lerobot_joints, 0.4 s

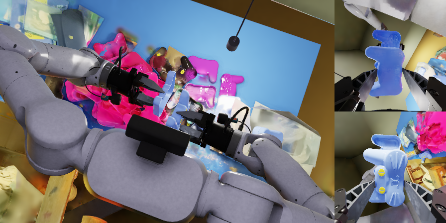R joints -88 -23 27 -112 129 36 22, 168 -12 411, 5 99 -11, -42 -8 -90, 57. L joints 38 -37 33 -81 56 -39 70, 219 58 381, -3 -99 12, -42 -9 -90, 57. Camera -10 -45 1699, 15 5 -99, 35 -94 0
{"right_j1.pos": -88.2, "right_j2.pos": -22.9, "right_j3.pos": 27.1, "right_j4.pos": -111.9, "right_j5.pos": 129.1, "right_j6.pos": 36.5, "right_j7.pos": 22.3, "right_grip.pos": 69, "left_j1.pos": 38.5, "left_j2.pos": -37.4, "left_j3.pos": 32.9, "left_j4.pos": -81.1, "left_j5.pos": 55.6, "left_j6.pos": -39.0, "left_j7.pos": 70.0, "left_grip.pos": 69}

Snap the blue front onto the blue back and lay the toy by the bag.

{"right_j1.pos": -85.1, "right_j2.pos": -28.0, "right_j3.pos": 27.4, "right_j4.pos": -107.0, "right_j5.pos": 129.8, "right_j6.pos": 39.3, "right_j7.pos": 20.3, "right_grip.pos": 20, "left_j1.pos": 38.5, "left_j2.pos": -37.4, "left_j3.pos": 32.9, "left_j4.pos": -81.1, "left_j5.pos": 55.6, "left_j6.pos": -39.0, "left_j7.pos": 70.0, "left_grip.pos": 20}
